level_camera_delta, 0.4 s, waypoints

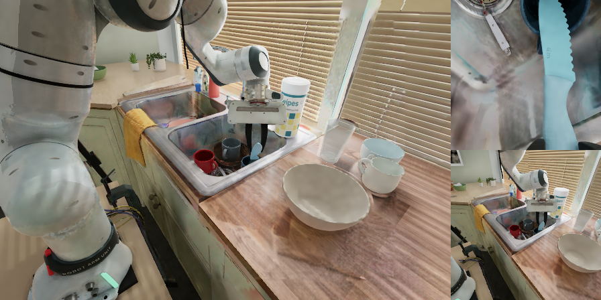R 112 404 590, -1 82 -57, 100 1 0, 31. Camera 444, 1 57 82, 100 -2 0

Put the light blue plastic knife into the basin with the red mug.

R501508504500500499469
